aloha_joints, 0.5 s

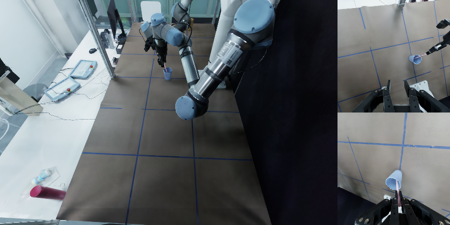R joints 45 -38 79 -101 151 45, 474 -44 187, -46 26 -85, 3 -95 -31, 8. L joints -57 -126 -124 -55 -135 -33, 444 244 363, -5 -14 -99, -24 -96 15, 44. Camera 373 1119 1013, 2 -57 -82, -100 -3 -1
[-1.001, -2.193, -2.169, -0.955, -2.359, -0.574, 0.51, 0.791, -0.669, 1.387, -1.763, 2.632, 0.785, 0.10]

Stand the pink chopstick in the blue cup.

[-1.001, -2.193, -2.169, -0.955, -2.359, -0.574, 0.51, 0.791, -0.670, 1.387, -1.762, 2.631, 0.785, 0.55]
